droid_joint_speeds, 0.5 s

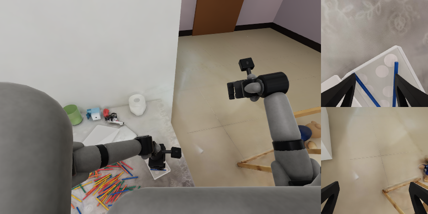R joints -1 20 5 -127 8 76 0, 588 -290 323, 73 -15 -66, 0 -97 23, 89. L joints -24 28 -67 -81 -15 31 -40, 401 48 22, -1 -26 -97, -100 5 0, 50. Torso joints 484. Base. Camera 65 61 749, 70 -1 -71, -1 -100 1

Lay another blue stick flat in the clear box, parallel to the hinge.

[0.00, 0.00, 0.00, 0.00, 0.00, 0.00, 0.00, 0.01, 0.01, 0.02, -0.01, 0.00, 0.00, -0.01, 0.00, 0.32, 0.000, 0.000, 0.000, 0.000]
